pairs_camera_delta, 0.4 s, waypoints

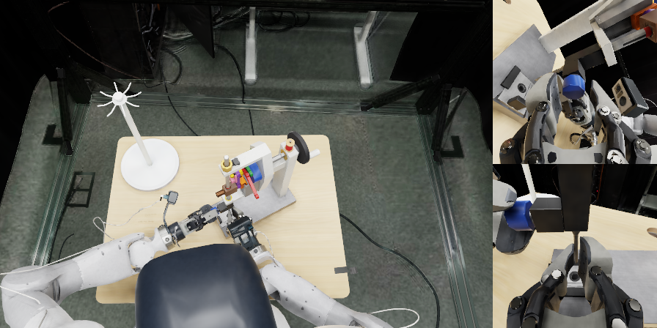R -51 150 1223, -48 -78 39, 88 -43 22, 4. L -100 148 1175, 86 -45 22, 22 -5 -97, 36. Camera 1255, 2 -44 -90

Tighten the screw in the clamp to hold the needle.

R: position x=+0 y=+0 z=+0 grip=-4 | L: position x=+0 y=+1 z=+1 rotation rx=-24.8 ry=+12.8 rz=-6.2 grip=+1
